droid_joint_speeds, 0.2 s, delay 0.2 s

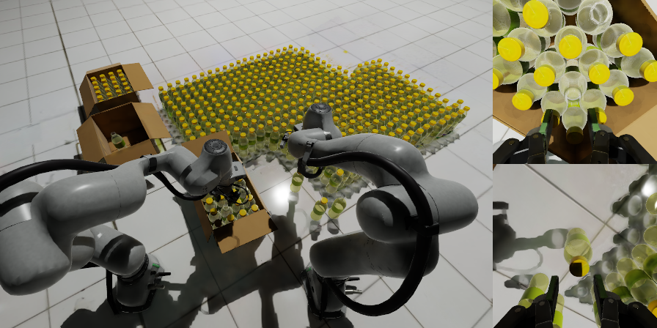R joints 16 -17 -5 -146 -1 129 -55, 417 -303 215, 0 1 -100, 94 -35 0, 46. L joints -20 -23 -36 -146 -16 126 -21, 227 35 223, 0 0 -100, -35 -94 0, 47. Camera -236 -65 1104, 59 1 -80, 2 -100 0

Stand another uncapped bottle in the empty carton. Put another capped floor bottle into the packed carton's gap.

[-0.02, 0.00, 0.02, 0.00, 0.01, 0.00, 0.00, 0.49, 0.00, 0.00, 0.00, 0.00, 0.00, 0.00, 0.00, 0.50]
